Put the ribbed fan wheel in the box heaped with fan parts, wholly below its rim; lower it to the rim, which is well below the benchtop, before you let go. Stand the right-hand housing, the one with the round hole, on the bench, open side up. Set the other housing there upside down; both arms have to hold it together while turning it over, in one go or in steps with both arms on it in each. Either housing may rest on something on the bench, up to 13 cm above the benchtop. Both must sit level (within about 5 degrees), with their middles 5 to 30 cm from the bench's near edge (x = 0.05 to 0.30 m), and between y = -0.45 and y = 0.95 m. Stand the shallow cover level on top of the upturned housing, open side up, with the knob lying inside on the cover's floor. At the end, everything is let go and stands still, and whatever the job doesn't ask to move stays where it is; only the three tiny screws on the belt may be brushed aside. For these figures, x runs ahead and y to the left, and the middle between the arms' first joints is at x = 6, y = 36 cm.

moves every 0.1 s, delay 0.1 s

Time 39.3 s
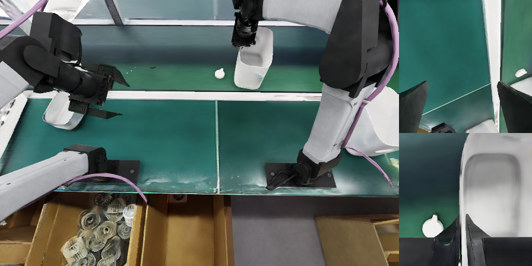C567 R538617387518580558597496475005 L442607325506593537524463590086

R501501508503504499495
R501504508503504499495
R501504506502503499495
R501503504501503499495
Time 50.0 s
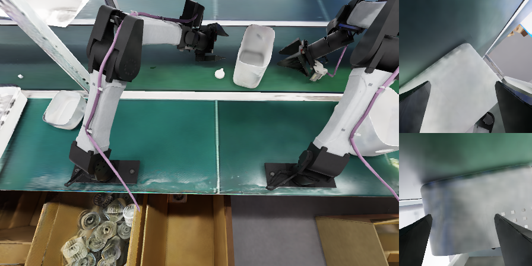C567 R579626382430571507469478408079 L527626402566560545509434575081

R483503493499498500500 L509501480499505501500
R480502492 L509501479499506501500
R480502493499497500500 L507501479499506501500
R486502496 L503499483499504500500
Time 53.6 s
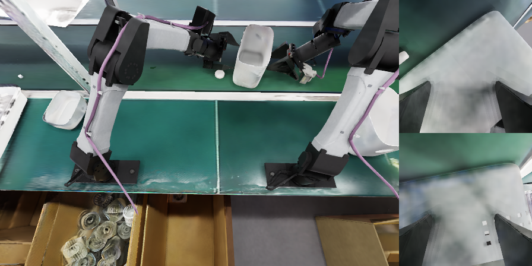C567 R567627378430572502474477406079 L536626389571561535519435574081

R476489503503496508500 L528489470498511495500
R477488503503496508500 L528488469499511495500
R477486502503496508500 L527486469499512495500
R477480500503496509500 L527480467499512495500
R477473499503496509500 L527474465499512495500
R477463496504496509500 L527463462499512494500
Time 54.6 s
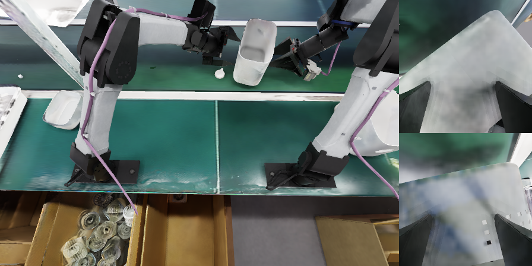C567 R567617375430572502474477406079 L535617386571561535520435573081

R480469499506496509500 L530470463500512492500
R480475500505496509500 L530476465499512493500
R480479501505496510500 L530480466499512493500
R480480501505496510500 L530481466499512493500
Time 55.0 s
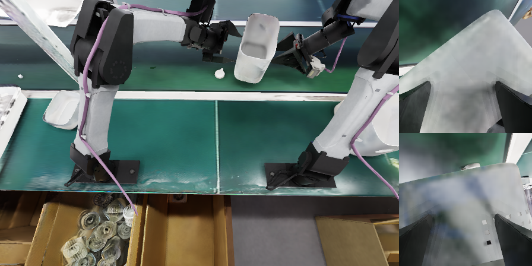C567 R567615374430572503474478406079 L535614385572560535519434573081

R480480501505496510500 L530481466499512493500
R480480502505496509500 L530481466499512493500
R480480501505496509500 L530481466499512493500
R480480501505496510500 L530481466499512493500
R480480501505496510500 L530481466499512493500
R479476501506496510500 L531478464499513492500
R478473500506496510500 L532474461499514491500
R478465497509496511500 L532467458501516489500
R477458494511496512500 L532461456503518486500
R476454490515496513500 L530457451505521482500
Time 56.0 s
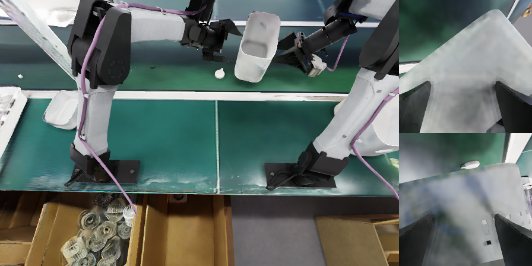C567 R567611373431572505474481405079 L535610384574557535518432571081

R473453488518495514500 L528457449508524480500
R469456485521493515500 L524460446510527479500
R465459483523491516500 L521463444511528479500
R462462480523489517500 L518468440512529480500
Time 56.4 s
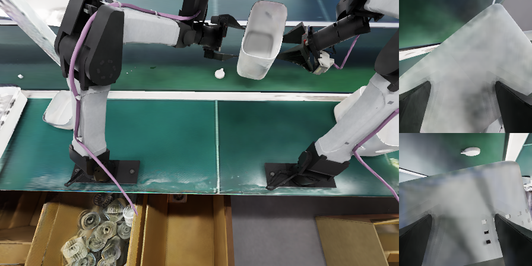C567 R566602368431569520474501404079 L535601379587537534512419557081

R461464477523487517500 L517471438513530481500
R458465474524486517500 L515473435515530483500
R456465471525484518500 L514475434516529485500
R453466468525482518500 L512477432518528487500
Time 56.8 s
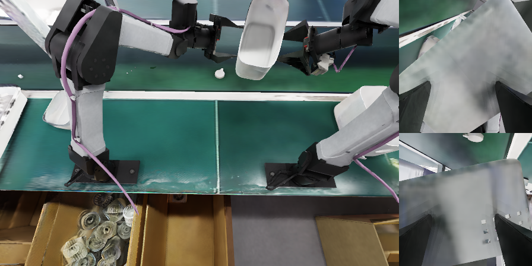C567 R562598362428562532478523405079 L531597372595517527506408539081

R451468465525480518500 L510480431519528488500
R449471462525478517500 L507483431520526490500
R448473459525476517500 L505486432521525491500
R448475457525476516500 L503488435522522493500
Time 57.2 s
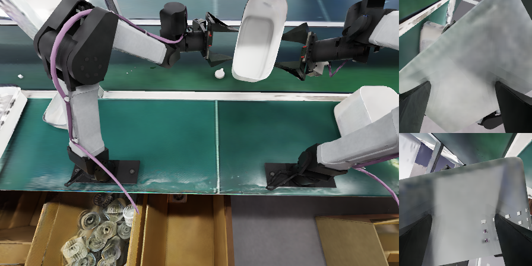C567 R557596355424552540483544411079 L525593364598505519501402520081

R449477455524475515500 L501490438523520494500
R450480453523474514500 L499491441524518495500
R451482452523474513500 L498492445524516496500
R452484451523474512500 L497494448525513498500
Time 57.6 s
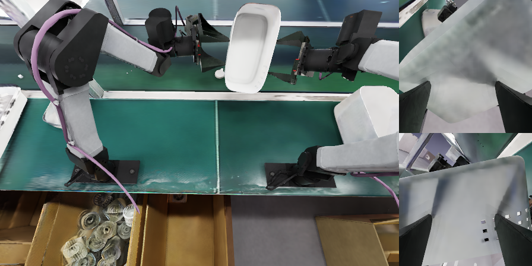C567 R548595346419538545493569428079 L517592351600497509498400493081

R453486451521474511500 L496494452525511498500
R455488452520474510500 L496495456526509498500
R457490452519474509500 L496496460526508499500
R460492453517475508500 L496497463526506500500
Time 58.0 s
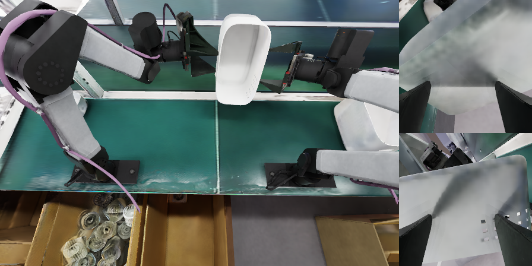C567 R541594339414525545498585448079 L509591341600496502497404471081

R461494455517475507500 L496496466527505500500
R464496457517477505500 L496497469527504500500
R466498460517478504500 L496499473528503500500
R468500463516479502500 L497500476528502500500
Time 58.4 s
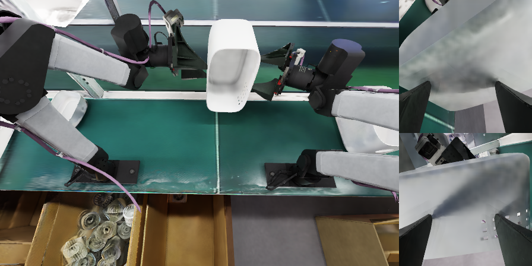C567 R534593332409512539501596474079 L502590331600497497496415447081

R469502467516481501500 L497501479528502501500
R472503471517483500500 L498502482528502501500
R473504475518484500500 L499502484530502500500
R476504479519486499500 L500503487530502500500
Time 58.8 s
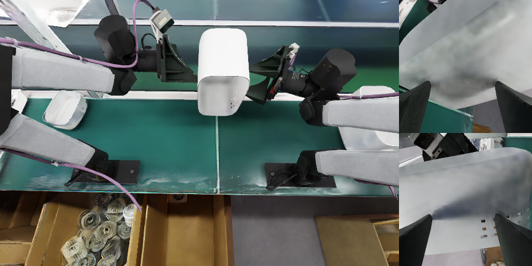C567 R528592325405501530502600501079 L496590323600499494495434425081

R477505482519488498500 L500503488530502500500
R479504486520489497500 L502502490530503500500
R480503489521491497500 L502502492531503500500
R482503493522493496500 L504502494532504500500
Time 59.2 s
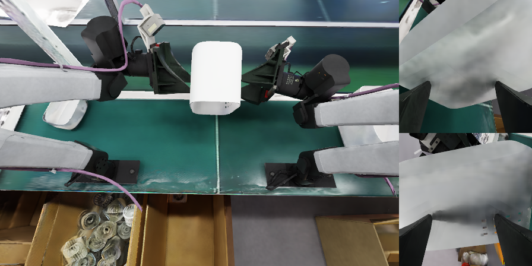C567 R524592321402498522503598522079 L493591318600502491493451413081

R483502496523494496500 L504501495532504499500
R485501500524496496500 L505501497533505498500
R486500504526497496500 L506499498533505498500
R487499507527498495500 L507499499533505498500
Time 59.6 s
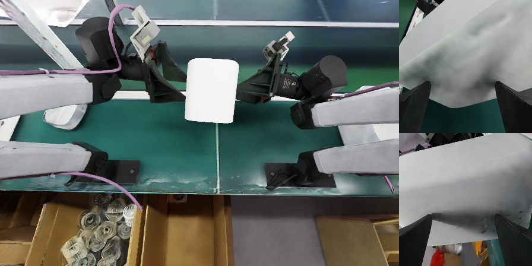C567 R522594318401498515504590543079 L491593316599505487489476404081

R488497510528499495500 L508498500533506497500
R489497512529500494500 L509499500533506497500
R490497513531500494500 L509499499532507497500
R491497513533500494500 L510500499532506497500
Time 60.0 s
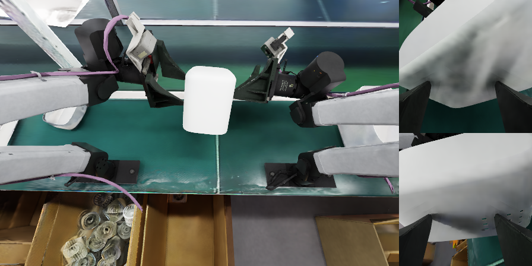C567 R521596317400502509508576564079 L490595316599509486485506401081

R492498514533501493500 L510501499532506497500
R493500514533500492500 L510503498531505498500
R493502513535500492500 L510505498531504498500
R493505513537499492500 L510509498531503498500
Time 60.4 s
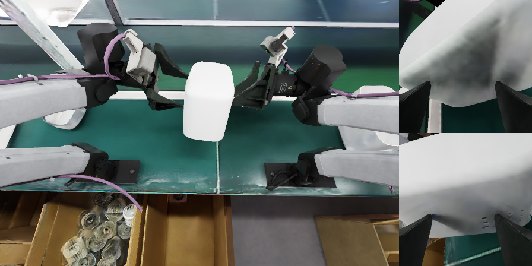C567 R521599317401508507511558581079 L490599317598513486483532407081

R492508512537498491500 L510512498531502499500
R492512513535498492500 L510518499529501500500
R492514513535498493500 L510521501529499500500
R492521512529499494500 L509527502522499500500
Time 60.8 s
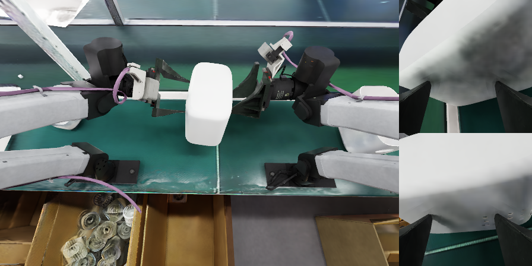C567 R522604318401513508513536592079 L491605318598516492484555418081

R492529508521498495500 L509533500515500501500
R493535505513498496500 L510535497507502502500
R493534503508498497500 L510532494503504501500
R493522501505497498500 L510520492500506500500
